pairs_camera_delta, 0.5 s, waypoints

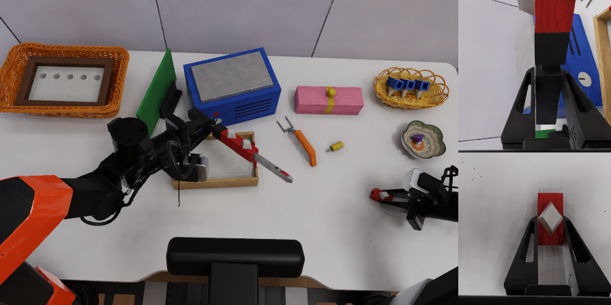R 351 103 764, -65 -2 76, 45 -82 37, 20. L -42 -55 685, 73 -45 51, 0 75 67, 22. Camera 744, 2 -41 -91

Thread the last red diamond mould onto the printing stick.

R: position x=-29 y=-13 z=-52 rotation rx=-3.2 ry=+1.8 rz=+1.7 grip=-20 | L: position x=+10 y=+8 z=-9 rotation rx=+0.1 ry=-0.1 rz=+0.0 grip=-22
